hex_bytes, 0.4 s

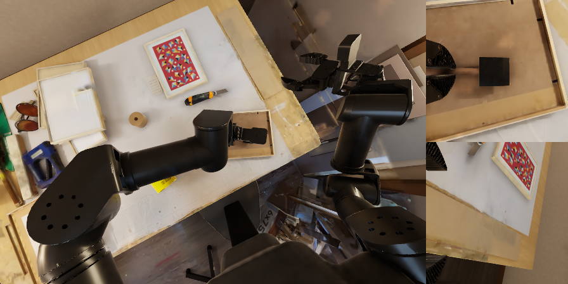R 291 555 349, -61 57 55, 66 -1 75, 105. L 87 661 98, 26 96 7, -12 10 -99, 7. Camera 701, 0 99 11, 100 0 0

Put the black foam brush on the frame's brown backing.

8008008008008008000008067FC7F98067FF7E5B6B
